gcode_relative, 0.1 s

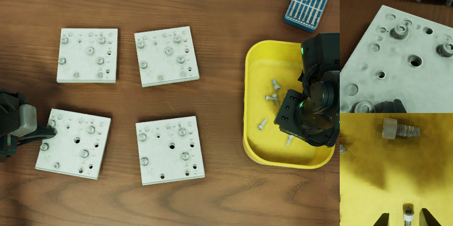R 331 -246 41, 7 -3 -100, -42 -91 -1, 20. L 310 217 48, 9 -79 -60, -98 -17 7, 0. Camera 142 4 712, 30 -2 -95, 0 -100 2

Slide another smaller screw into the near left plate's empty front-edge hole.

T1 G91 G1 X-1.1 Y0.0 Z-2.4 A0.0 B0.6 C0.0 S20.4
